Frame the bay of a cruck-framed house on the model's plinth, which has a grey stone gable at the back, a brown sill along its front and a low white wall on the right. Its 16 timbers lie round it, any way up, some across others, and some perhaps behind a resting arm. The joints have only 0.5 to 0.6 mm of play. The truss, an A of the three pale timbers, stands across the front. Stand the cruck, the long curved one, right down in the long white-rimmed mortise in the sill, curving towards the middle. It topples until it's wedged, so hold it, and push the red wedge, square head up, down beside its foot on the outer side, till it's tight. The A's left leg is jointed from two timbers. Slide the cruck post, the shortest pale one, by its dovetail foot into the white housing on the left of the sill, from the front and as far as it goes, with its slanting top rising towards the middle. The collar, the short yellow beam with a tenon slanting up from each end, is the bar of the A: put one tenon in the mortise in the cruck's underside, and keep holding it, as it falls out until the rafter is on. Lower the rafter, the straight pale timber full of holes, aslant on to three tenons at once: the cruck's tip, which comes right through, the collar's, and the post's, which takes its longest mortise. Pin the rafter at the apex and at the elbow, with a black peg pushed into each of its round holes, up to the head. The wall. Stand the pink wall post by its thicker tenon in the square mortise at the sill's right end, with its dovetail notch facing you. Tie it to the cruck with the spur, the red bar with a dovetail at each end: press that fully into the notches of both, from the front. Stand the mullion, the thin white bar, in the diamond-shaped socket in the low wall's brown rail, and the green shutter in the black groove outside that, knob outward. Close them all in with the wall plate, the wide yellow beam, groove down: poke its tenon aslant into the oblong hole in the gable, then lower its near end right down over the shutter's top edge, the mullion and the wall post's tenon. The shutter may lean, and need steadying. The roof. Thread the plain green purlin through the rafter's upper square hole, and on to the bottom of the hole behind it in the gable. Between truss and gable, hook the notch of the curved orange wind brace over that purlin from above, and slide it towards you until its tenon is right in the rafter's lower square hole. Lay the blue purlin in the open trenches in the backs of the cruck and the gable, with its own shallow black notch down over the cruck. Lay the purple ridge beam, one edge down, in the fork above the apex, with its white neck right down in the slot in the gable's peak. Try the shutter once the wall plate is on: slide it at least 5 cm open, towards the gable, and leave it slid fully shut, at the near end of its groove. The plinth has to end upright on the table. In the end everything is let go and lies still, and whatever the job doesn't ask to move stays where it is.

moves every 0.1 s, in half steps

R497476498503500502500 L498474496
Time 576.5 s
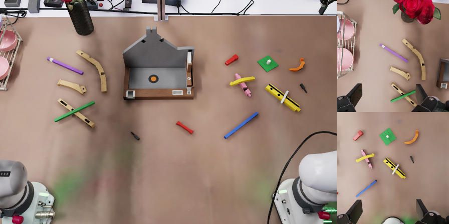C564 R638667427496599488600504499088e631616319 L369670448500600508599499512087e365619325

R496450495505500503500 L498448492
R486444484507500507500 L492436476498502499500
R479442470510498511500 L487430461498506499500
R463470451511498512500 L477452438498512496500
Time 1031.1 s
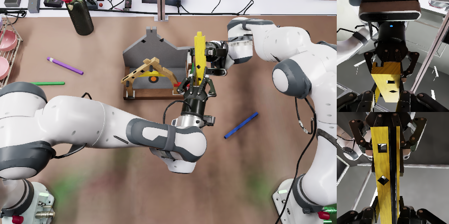C564 R526680398460430441592470474033e602658366 L528691392521479595409530527033e419635309

L497500498498500499466
L497500498498500499466
L497500498498500499466
hold
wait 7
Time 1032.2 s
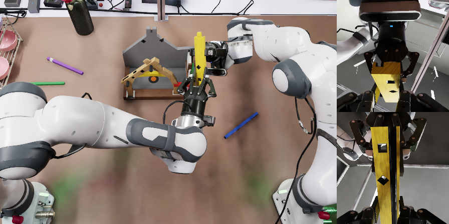C564 R526680398460430441592470474033e602658366 L528691391521479595409530527033e419635309

R499500502500502500514
R499500502500502500514
R499500502500502500514
R499500502500502500509
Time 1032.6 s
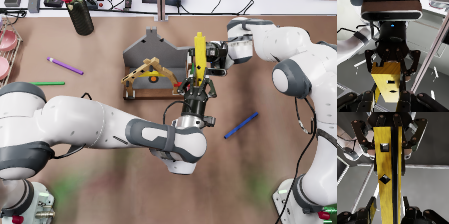C564 R526680398460430441592470474047e602658366 L528690391521479595409531527033e418635309

L497504505
L496506507
L497508508
L499506506
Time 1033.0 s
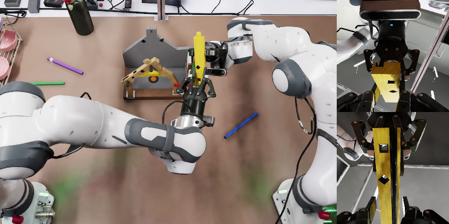C564 R526680398460430441592470473047e602658366 L527691391521479596409531527033e418635309

L502504504
L503502502
L504502500
R509512513 L504502500
R517528525 L504502500
R526542538 L504502500
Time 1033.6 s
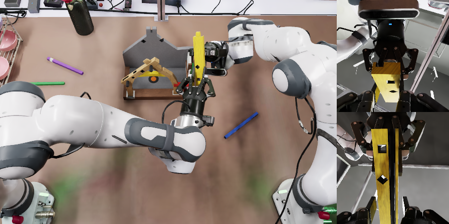C564 R527681399459431441591469473047e602659367 L527691391521479596409531527033e418635309

R531554548 L504502500
R534556552501504494500 L500508481491500504490
R537554554501508487500 L497516460481498507490
R540530553504516474500 L492524445468498513490
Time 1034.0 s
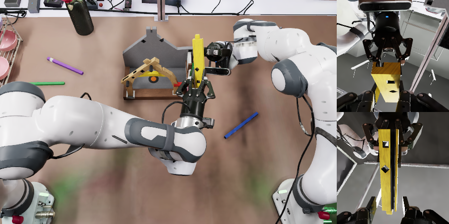C564 R531688406453432444588465467047e604663369 L527694389520485597408532524033e417634308

R542506553505522465500 L490524437461498518490
R547472549505526458514 L487524454456500522490
R553442540503530454514 L484526476455500523490
R540440518499522464513 L485516493469502519490
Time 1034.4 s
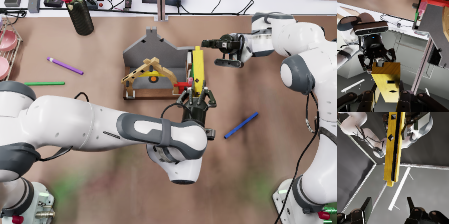C564 R538688416434444449575454453060e609656367 L527699382519508598406530516033e414631307

R544432509498522466500 L486524515469502519490
R545434504496522465500 L488538526467500519490
R537450502493518470500 L491536522470500517490
R549452505494522468500 L498542537468500518490
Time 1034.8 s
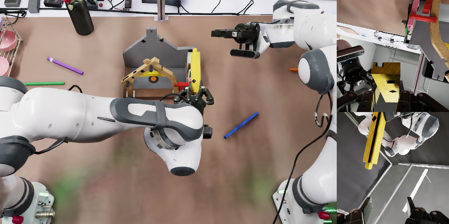C564 R544680420421456457561444444061e615642358 L525706386517525595404526510033e411629309

R558454506495526464500 L505548545464502520490
R548466502495520471500 L509538539470502517490
R551474501495520471500 L513544546472502515490
R549484500495520471500 L517558551469502516490
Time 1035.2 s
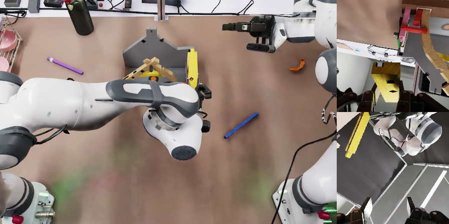C564 R552676423411469467545437436061e620632349 L523712392515541590402521506033e410629313

R544496502495520471500 L521564546470502517490
R546510503495520471500 L524574555469502516490
R544522502495522471500 L524578560469502516490
R541530502495522471500 L526580561469502516490
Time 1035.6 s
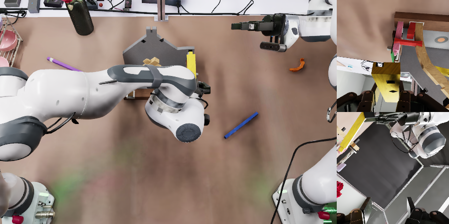C564 R559679426404483478527433431061e623627343 L523722399511556582401516502033e412633319

R537548502495522471500 L524576563469502516490
R531562500495522471500 L524574563469502516490
R524568499496520472500 L525568558470504514490
R514576497498520473500 L525556554475504510490
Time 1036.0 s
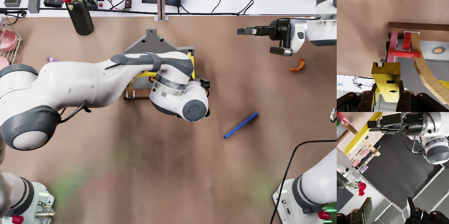C564 R565689429400498490508429430061e625624338 L523732407506568573400509499033e415639326

R505582496500518474500 L525546546478504509490
R499586494503518473500 L523538543480504509490
R496564491503512481500 L521526530486506508490
R489562491503512481500 L520520529489504507490
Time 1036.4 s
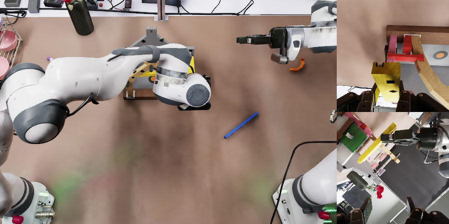C564 R566703431401510500493430429061e625623336 L524737412504575566400507498033e417644331

R484564495501514479500 L515518528489504507490
R481568497502516478500 L512518529489504507490
R479552496502514482500 L511516528490504508490
R472536496502514485500 L509514527490502508490
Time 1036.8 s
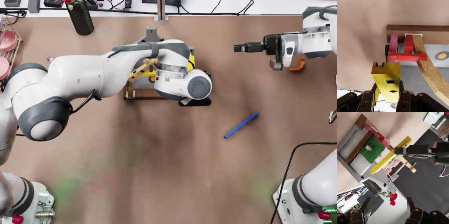C564 R565715431403523506480432430061e623623336 L525738415503577563400506498033e418646333

R467522500503516488500 L508514524491502506490
R465512504504516490500 L508512521493502507490
R464504501503514492500 L507510519493502507490
R469500500502514497500 L504510517495502508490
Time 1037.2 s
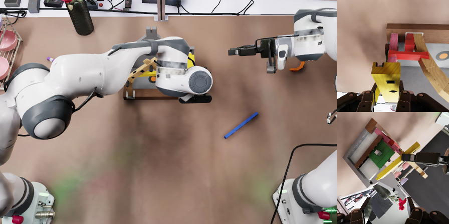C564 R561721432406531511470435430061e621622334 L525739418503579561400505498033e419648335

R474496500502512497500 L505508515496502507490
R478494501503510499500 L504508512496504507490
R484488499502508501500 L504510517496504507490
R487484499502508504500 L503510521496504507490
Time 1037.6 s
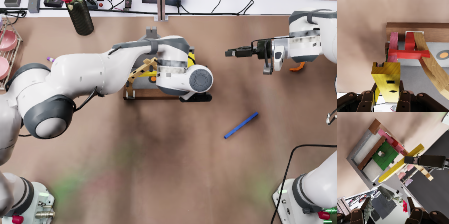C564 R559723433407534514466436431061e621622333 L525739419503579561400505498033e419649335

R489480498501506506500 L504510524496502507490
R488480497501506506500 L503510521497502505490
R488478497501506506500 L505510515497502505490
R488478497501506506500 L504510509497502505490
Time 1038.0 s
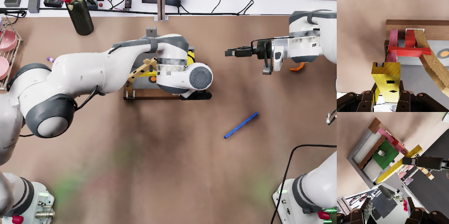C564 R559722433407534515466436431061e621621332 L525739421502579561400505498033e419650336

R489482495501504506500 L505508508497504505490
R493486496 L505506508497504505490
R497494498 L505506508497504505490
L503506507497502505490
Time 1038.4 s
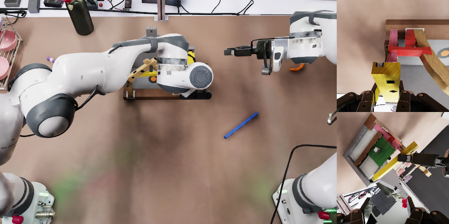C564 R558720432407531517466436431061e621620331 L526740421502580560400503499033e419651337

L502506504
R501504503 L503504502
R501502503
R501502503
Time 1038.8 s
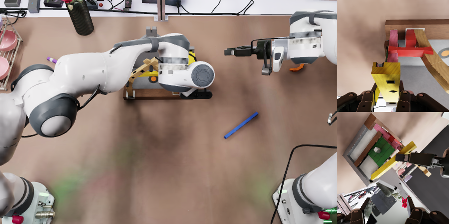C564 R558720432407531517466436431061e621620330 L526741422501580560400502499033e420653337

R501502503
R501502503 L497498498
R501502503 L497498498
R501502503 L497498498
R501502503 L497498498
R501502503 L497498498
R501502503 L497498498
R501502503 L496498502
R501502503 L497498505
R501502503 L496498510
R501502503 L497498512
R501502503 L497498512
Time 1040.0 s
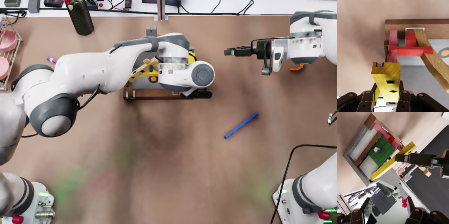C564 R558720432407531517466436431061e621620330 L526741422501580560400502499033e420653338

R501502503 L498498511
R501502503 L499498509
R501502503 L500500507
R501502503 L501500506
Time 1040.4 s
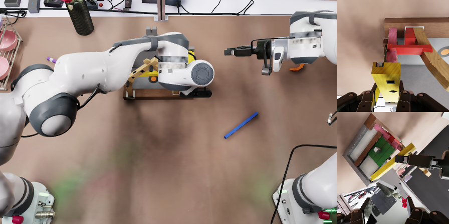C564 R558720432407531517466436431061e621620330 L526740423501580560400502499033e420653338

R501502503 L502500504
R501502503
R501502503
hold
hold
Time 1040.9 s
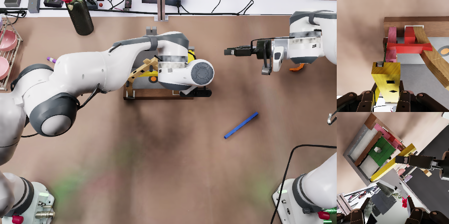C564 R558720432407532517466436431061e621621331 L525740424501580560400502499033e420653338

hold
hold
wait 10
L502502501501500498490
hold
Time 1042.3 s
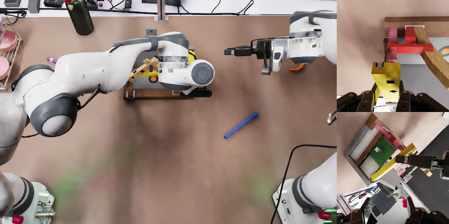C564 R558721433407532517466436431061e621621331 L526740424501580560400502499033e420653338

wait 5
L499500502
hold
L499500506
L499500506
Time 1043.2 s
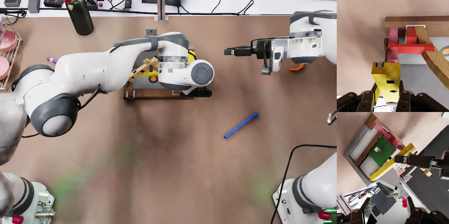C564 R558720432407531517466436431061e621621331 L526741424502580560400502500033e420653338

L498502511
L500502514
L501502517
L502502520
